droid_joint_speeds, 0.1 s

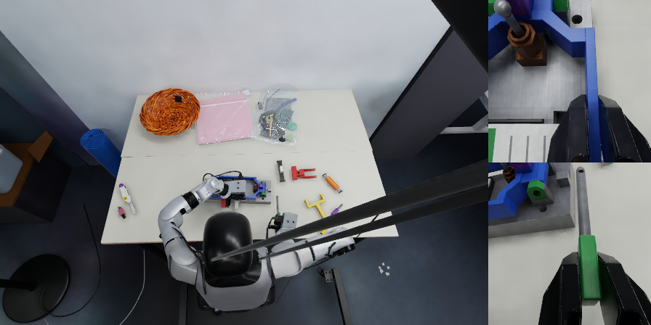R joints -43 -80 120 -49 44 -54 -70, 189 -164 79, 86 6 -51, -7 -97 -24, 10. L joints -73 36 -65 12 -35 25 -45, 287 -35 55, -6 -70 -71, -100 10 -1, 6. Camera -104 -33 1046, 49 -1 -87, -5 -100 -2

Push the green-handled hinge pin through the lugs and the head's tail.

[0.15, 0.44, -0.26, 0.23, -0.15, -0.06, -0.23, 1.00, 0.00, 0.00, 0.00, 0.00, 0.00, 0.00, 0.00, 1.00]
